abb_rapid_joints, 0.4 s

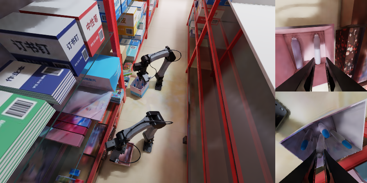R joints 33 72 64 -75 0 -105, 183 -202 156, 10 6 -99, 66 75 11, 20. L joints 36 78 51 -50 0 -51, 214 478 87, 18 14 -97, 98 -6 17, 30. Camera 20 654 1130, 14 -58 -80, -97 -23 0
T_ROB_R: MoveAbsJ [33.1,72.3,63.7,-74.8,0.5,-105.4], vmax, fine, tool0;
T_ROB_R: g_MoveTo 20.0;
T_ROB_L: MoveAbsJ [36.0,78.0,51.3,-50.1,-0.4,-51.0], vmax, fine, tool0;
T_ROB_L: g_MoveTo 29.7;

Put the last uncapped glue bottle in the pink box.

T_ROB_R: MoveAbsJ [33.3,62.1,66.1,-78.0,0.6,-105.1], vmax, fine, tool0;
T_ROB_R: g_MoveTo 14.4;
T_ROB_L: MoveAbsJ [29.4,70.3,58.5,-60.8,-1.4,-48.1], vmax, fine, tool0;
T_ROB_L: g_MoveTo 29.3;
